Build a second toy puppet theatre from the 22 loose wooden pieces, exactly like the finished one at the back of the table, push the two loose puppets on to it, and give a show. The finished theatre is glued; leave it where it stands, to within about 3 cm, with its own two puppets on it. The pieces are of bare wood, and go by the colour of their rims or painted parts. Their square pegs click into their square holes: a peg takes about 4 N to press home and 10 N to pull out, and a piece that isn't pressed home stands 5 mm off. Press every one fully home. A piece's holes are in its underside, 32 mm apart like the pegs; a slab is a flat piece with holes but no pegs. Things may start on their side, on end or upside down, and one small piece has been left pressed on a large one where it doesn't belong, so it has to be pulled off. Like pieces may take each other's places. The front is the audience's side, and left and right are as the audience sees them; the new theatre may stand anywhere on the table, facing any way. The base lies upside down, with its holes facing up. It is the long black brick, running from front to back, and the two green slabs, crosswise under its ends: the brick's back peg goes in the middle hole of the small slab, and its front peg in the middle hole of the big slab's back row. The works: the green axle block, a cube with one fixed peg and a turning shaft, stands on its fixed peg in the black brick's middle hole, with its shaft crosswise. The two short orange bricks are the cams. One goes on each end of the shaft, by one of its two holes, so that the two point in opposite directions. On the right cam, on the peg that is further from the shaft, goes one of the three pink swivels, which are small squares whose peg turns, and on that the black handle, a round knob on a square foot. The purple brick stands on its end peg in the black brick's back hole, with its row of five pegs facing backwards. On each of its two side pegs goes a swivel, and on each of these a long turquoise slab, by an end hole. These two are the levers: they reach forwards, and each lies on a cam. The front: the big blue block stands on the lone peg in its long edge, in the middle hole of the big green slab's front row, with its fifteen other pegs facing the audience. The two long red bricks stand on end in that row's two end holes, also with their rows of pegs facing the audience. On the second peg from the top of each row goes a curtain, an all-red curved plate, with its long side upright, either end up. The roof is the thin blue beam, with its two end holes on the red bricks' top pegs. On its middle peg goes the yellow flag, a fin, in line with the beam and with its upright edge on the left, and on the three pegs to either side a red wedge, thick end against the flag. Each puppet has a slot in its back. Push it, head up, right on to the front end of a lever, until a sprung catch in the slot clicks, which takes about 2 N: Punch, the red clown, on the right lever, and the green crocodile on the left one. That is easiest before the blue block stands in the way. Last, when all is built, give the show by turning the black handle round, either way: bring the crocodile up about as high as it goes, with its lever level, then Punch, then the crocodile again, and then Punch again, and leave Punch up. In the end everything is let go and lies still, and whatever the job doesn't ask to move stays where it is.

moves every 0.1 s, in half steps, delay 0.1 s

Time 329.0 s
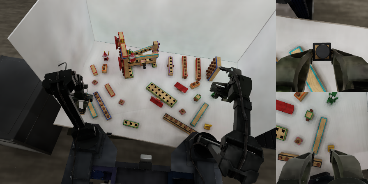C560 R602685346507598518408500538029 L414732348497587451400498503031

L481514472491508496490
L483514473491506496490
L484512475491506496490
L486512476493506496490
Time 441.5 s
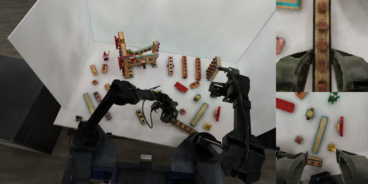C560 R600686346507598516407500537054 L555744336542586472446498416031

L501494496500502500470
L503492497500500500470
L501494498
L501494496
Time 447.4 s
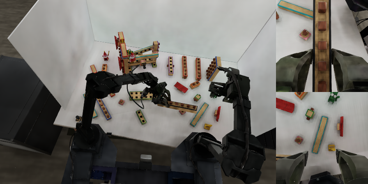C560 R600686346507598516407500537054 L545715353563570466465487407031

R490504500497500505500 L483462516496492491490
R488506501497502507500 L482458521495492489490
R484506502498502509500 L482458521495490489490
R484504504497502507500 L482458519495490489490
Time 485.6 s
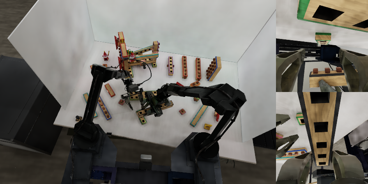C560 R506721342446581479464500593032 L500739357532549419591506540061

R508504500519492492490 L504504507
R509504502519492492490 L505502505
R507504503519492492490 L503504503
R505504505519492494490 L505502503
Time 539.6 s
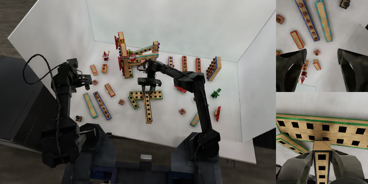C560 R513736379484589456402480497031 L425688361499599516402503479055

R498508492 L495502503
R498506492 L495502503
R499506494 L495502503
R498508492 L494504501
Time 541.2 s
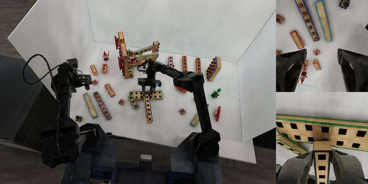C560 R513737379483587454402479497031 L424688361499599516402503479055

R535512527503506495490 L497502505
R538514530503506495490 L497502503
R532510523507504494490 L497502503
R524508513508504492490 L497502503
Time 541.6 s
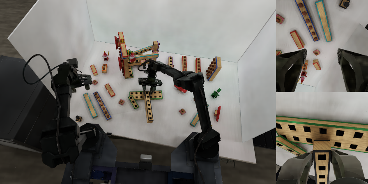C560 R514737380483587454402480497031 L424688361499599516402503479055

R516508509512502489490 L497502503
R511504502513502487490 L497502503
R509506502513502487490 L495500503
R506506499513500487490 L496502501
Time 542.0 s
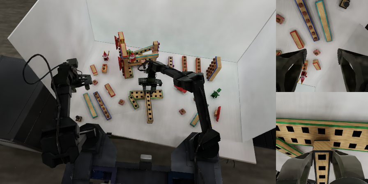C560 R515738380488591459401485496031 L424688361499599516402503479055

R503506497513502487490 L497502503
R505508495513502487490 L497502503
R500508492512500489490 L497502503
R497506488510500489490 L497502503
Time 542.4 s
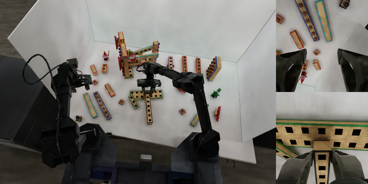C560 R515739380494594466400492495031 L424688361499599516402503478055

R492508485508500490490 L497502503
R490510482508498490490 L497502503
R497520480502498491490 L497502503
R498528476498496492490 L497502503
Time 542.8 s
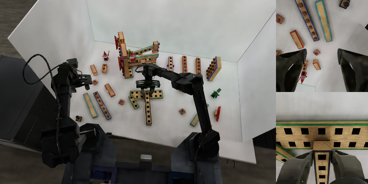C560 R514740380499596471400497496031 L424688361499599516402503478055

R502530475495498495490 L497502503
R504532474495498495490 L497502503
R504538472495496495490 L495502503
R506542474494496493490 L497502503
R506540474494496493490 L497502503
R506542472492498494490 L495502503
R505542470492496494490 L497502503
R506538474495496495490 L497502503
R501530479495498497490 L497502503
R500522484497498497490 L497502503
R497514486498498499490 L497502503
R492504492500498500490 L497502503
R494506491 L497502503
R493510489 L496504501
R493508489 L497502503
R493508489 L497502503
R493508489 L497502503
R493508489 L497502503
R493508489 L497502503
R491508490 L497502503
R493508489 L497502503
R494508491 L496502501
R491508490 L496502501
R493510487 L497502503
R493510489 L496502501
R493508489 L497502503
R493508489 L497502503
R493508487 L497502503
R491510490 L497504503
R495510487 L495502503
R493506489 L497502503
R493508489 L497502503
R493508489 L495502503
R493508489 L497502503
R493510489 L496504501
R493510487 L497502503
R495510489 L497502503
R495510487 L505502511500504498460
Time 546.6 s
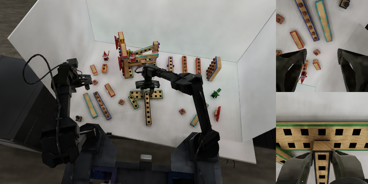C560 R514740379500596472400499496031 L424688361499599516402503478055

R493508489 L515500519501510498460
R493508489 L522500526501514496465
R495510489 L520498524501514496484
R493510489 L522496526503514495500
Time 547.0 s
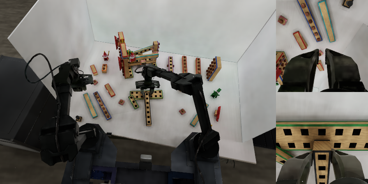C560 R514740379500596472400499496031 L427689362502599516402505482006

R493508489 L523494529505514495500
R493508489 L528494531507516494500
R493510489 L530494532507516494500
R493510489 L530492532507516494500
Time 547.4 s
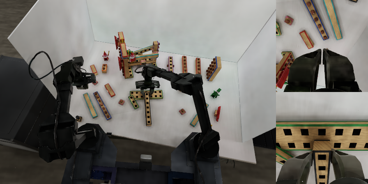C560 R514740379500596472400499496031 L431689365507598517401508490002

R495510489 L520494524503512497500
R493508487 L520494524505512497500
R495508489 L524494525505514495500
R494508491 L530492530507516494500
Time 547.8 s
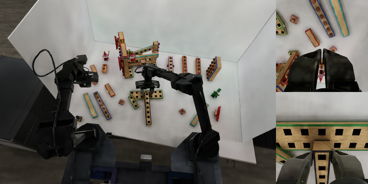C560 R514740379500596472400499496031 L435689368511598518401512497002

R493508489 L530492530507516494500
R494506491 L532492530507516494500
R493510489 L529494526505514495500
R493508489 L529492526507514494500
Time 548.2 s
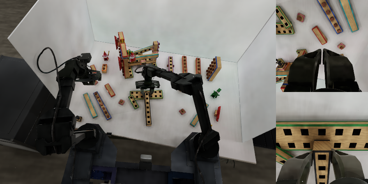C560 R514740379500596472400499496031 L440688371516597520401515506002

R491508490 L529490526507516494500
R491508490 L531492528507516494500
R493510489 L533492529509516494500
R491508490 L535492527509516494500
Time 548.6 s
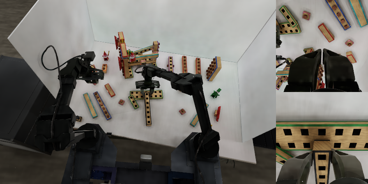C560 R514740379500596472400499496031 L444688374522595521403519514002

R493508489 L533492525507514494500
R493510489 L533492525507514494500
R491508488 L533492525507514494500
R493508489 L535490527507516494500
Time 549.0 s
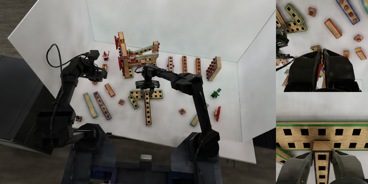C560 R514740379500596472400499496031 L450688377527594521405522522002

R494510491 L535490527509516494500
R494508491 L535492525509514494500
R493508489 L536492524509514494500
R491508490 L525490521505510497500
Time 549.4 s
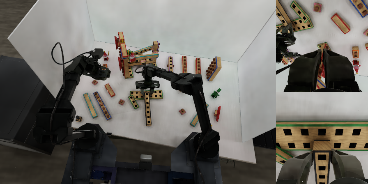C560 R514740379500596472400499496031 L455688379532592522408525530002

R493510489 L527490518505510497500
R494506491 L529490520507512494500
R493508489 L536490522509514494500
R494508491 L536492522509514494500
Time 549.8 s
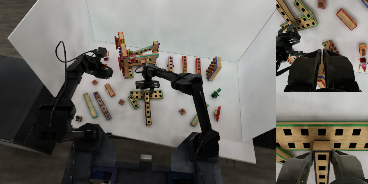C560 R514740379500596472400499496031 L460687381536591522411527536002

R493508489 L536492524509514494500
R495508489 L538490522509514494500
R493508489 L527492518507510494500
R493510487 L529492518507512494500
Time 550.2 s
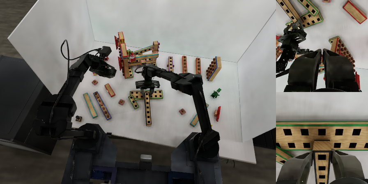C560 R514740379500596472400499496031 L465687383541589522414528543002

R493508489 L531490519507512496500
R495510489 L538490520509514496500
R493508489 L541492517509516494500
R494508491 L539492520509516494500
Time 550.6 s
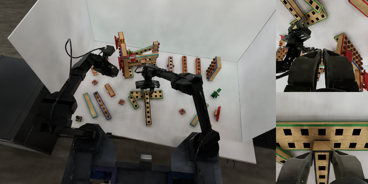C560 R514740379500596472400499496031 L470687385544587521418529550002

R493510489 L538492520507514494500
R493510489 L526490516507510496500
R493508489 L528494514507512496500
R495510489 L533500511507516496500
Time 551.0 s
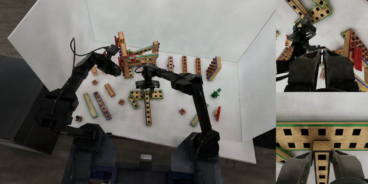C560 R514740379500596472400499496031 L475687386548585520423530556002

R493508489 L540498513507518496500
R493510487 L540498513509518496500
R493508489 L538496514509518496500
R493510489 L533506509506522499500
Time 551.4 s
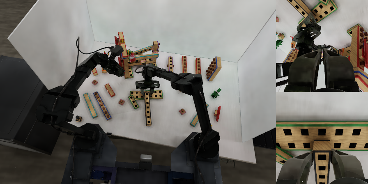C560 R514740379500596472400499496031 L480688387552584518429530564002

R493508489 L525514502505526503500
R493508489 L522518497505528505500
R491508490 L518510500505520503500
R493508489 L506512499501518504500
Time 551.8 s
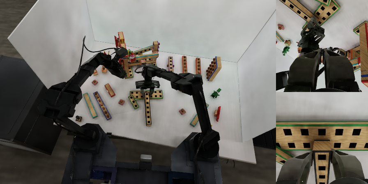C560 R514740379500596472400499496031 L484692386552584512439527574002

R493508489 L499514494499518506500
R494508491 L490518492500520508500
R493510489 L490518492500520508500
R494508491 L491514496500516508500
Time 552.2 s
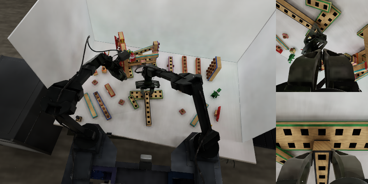C560 R514740379500596472400499496031 L483696384550587505446526580002

R493508489 L488514494499512506500
R491508490 L482516494497512507500
R494508491 L481516490497514507500
R493508487 L476520487496514509500
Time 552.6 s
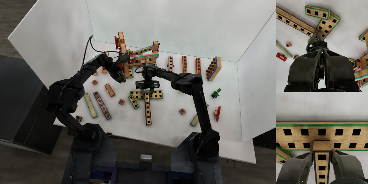C560 R514740379500596472400499496031 L481699382546589500452525584002

R493508489 L476522487494512510500
R493508489 L481520488496510507500
R493508489 L478516487495510505500
R494508491 L476516485494512508500
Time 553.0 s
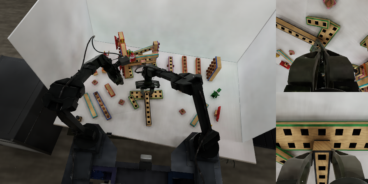C560 R514740379500596472400499496031 L478702380541591495457524587002

R493508489 L473522482492514508500
R493508489 L473520482494514508500
R493508489 L473520482494514508500
R493508489 L480514486496510507500
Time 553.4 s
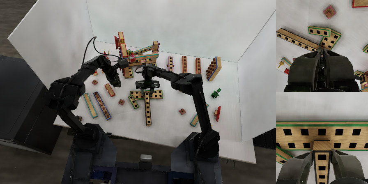C560 R514740379500596472400499496031 L474705377536592489463525589002

R495508489 L480514486493510506500
R493508489 L477514483491512506500
R493510489 L473516480492514508500
R493508489 L471516480492514508500
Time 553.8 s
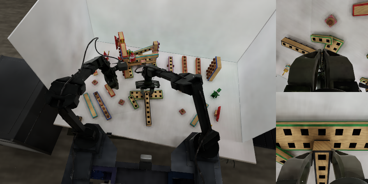C560 R514740379500596472400499496031 L470707374531593483468527591002

R493510489 L473514480492516508500
R493508489 L480512484493510506500
R495508489 L479512482493510504500
R494508491 L475512481491512506500
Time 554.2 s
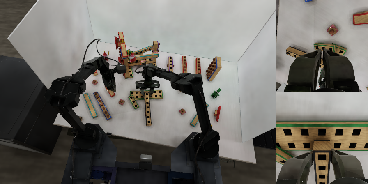C560 R514740379500596472400499496031 L466709372526594477474529592002

R493508487 L472512478489514507500
R493508489 L470512478489514507500
R493508489 L472512478491514506500
R496508491 L477510483493510504500
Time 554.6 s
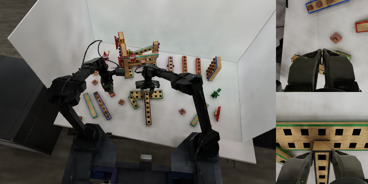C560 R514740379500596472400499496031 L462711368520594471480533592002

R493510489 L477510483491510504500
R494508491 L477508481489512505500
R491508490 L474510477489512505500
R493510487 L475508479491512504500
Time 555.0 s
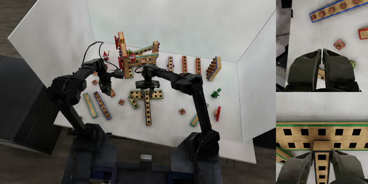C560 R514740379500596472400499496031 L458712366515593466485536592002

R493508487 L476506483491510504500
R493508489 L479506482491510504500
R493508489 L482504484493508504500
R493508489 L482504486492506502500
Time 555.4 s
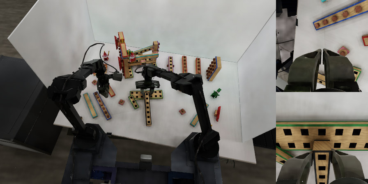C560 R514740379500596472400499496031 L454713363510592461489540591002

R495508489 L484504485492506502500
R491508490 L484506485492506502500
R493508489 L487502489494506501500
R493508489 L487502489494506501500
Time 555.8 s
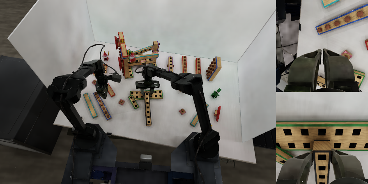C560 R514740379500596472400499496031 L452713361507591458492542590002

R493508489 L487504487492506502500
R491508490 L489502488494506501500
R493508489 L489504488494506501500
R493510487 L489504488494506501500
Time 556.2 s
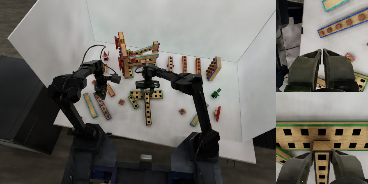C560 R514740379500596472400499496031 L450714360505590456494544589002

R493508489 L489504486492504502500
R493508489 L489502490494504499500
R493508489 L487502489494506501500
R493510487 L488502491494506501500
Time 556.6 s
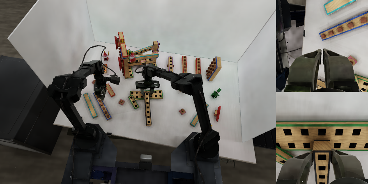C560 R514740379500596472400499496031 L449714359503589454496546589002

R493508489 L489502488494506501500
R493508489 L491502490494504501500
R493508489 L494502491
R494506491 L496502493
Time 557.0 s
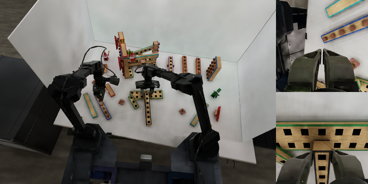C560 R514740379500596472400499496031 L447714358501588452497548588002

R493508489 L497502495
R493508489 L497502495
R493508489 L497500497
R493508489 L497502497
R493510489
R493510489
R494508491
R493508489 L489500490494506499500
R493510489 L477498483490510502500
R493510489 L473500480487512505500
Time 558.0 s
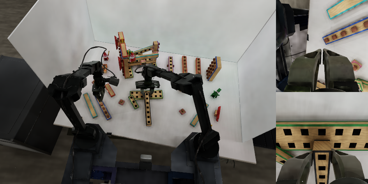C560 R514740379500596472400499496031 L446714357499587450499550587002

R496508491 L470500478487512505500
R493510489 L470500478487512505500
R493510489 L470498478486512503500
R493508489 L472498478486514503500
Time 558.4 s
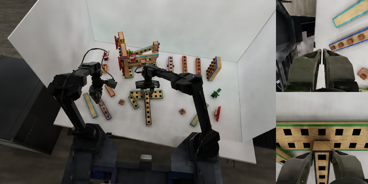C560 R514740379500596472400499496031 L441714354493582444504556582002

R493510489 L470496478484514504500
R493510489 L472496478484514504500
R493508489 L473496482486510503500
R493508489 L475496479484512502500
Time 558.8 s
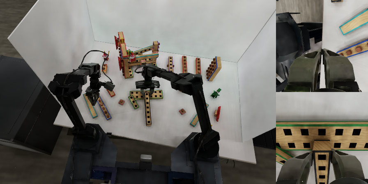C560 R514740379500596472400499496031 L436714350487577438510563577002

R493508489 L474494477482514500500
R493508489 L472494476479516499500
R493508489 L475494479481512498500
R493510489 L492502483479512489500
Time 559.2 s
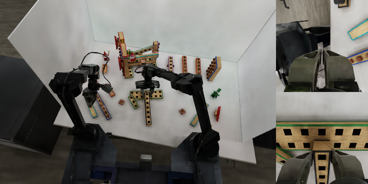C560 R514740379500596472400499496031 L432713347482571431516571569002

R493508489 L507506486477512479500
R493508489 L519510494482508477500
R494508491 L526510506493502479500
R494508491 L531512511498498482500
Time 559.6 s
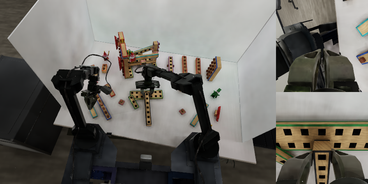C560 R514740379500596472400499496031 L433714344485563424528576558002

R493508489 L532512513500498482500
R493508489 L529512512498500484500
R493510489 L531510511500498484500
R493508489 L534510515502498483500
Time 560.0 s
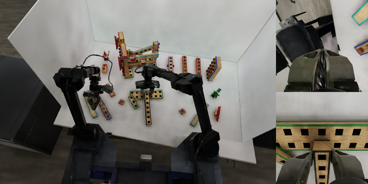C560 R514740379500596472400499496031 L438717344493562422535574557002

R493510489 L537510516502498483500
R493510489 L537510516503498485500
R493508489 L537510516503498485500
R491508490 L532508515503498485500
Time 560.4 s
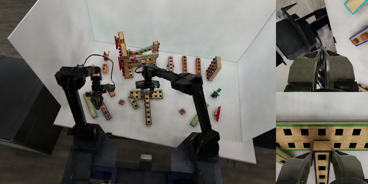C560 R514740379500596472400499496031 L443718346502562422540571558002

R493510489 L533508517503498485500
R493510489 L535508517503498487500
R493510489 L537508518505496486500
R493510489 L537508518505498485500
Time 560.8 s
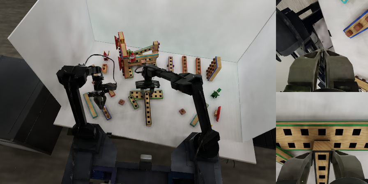C560 R514740379500596472400499496031 L448720347509562422544567559002

R493508489 L535508519505496485500
R495510489 L535508517505496485500
R491508488 L537508518505496486500
R491508490 L537508518505496486500
